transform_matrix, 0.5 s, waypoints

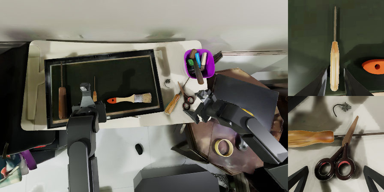R 634 23 133, 41 45 -79, 73 -68 -1, 92. L 651 426 183, 47 -1 -88, -1 -100 1, 29. Camera 562 302 768, 18 -11 -98, -9 -99 10
right matrix: 0.547 0.729 0.412 0.634 0.571 -0.684 0.454 0.023 0.613 -0.013 -0.790 0.133; gripper: 0.092
left matrix: 0.880 -0.011 0.474 0.651 -0.006 -1.000 -0.011 0.426 0.474 0.007 -0.880 0.183; gripper: 0.029

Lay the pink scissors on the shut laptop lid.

right matrix: 0.546 0.733 0.405 0.633 0.583 -0.680 0.445 0.027 0.601 -0.006 -0.799 0.114; gripper: 0.093
left matrix: 0.878 -0.012 0.479 0.652 -0.006 -1.000 -0.014 0.425 0.479 0.010 -0.878 0.185
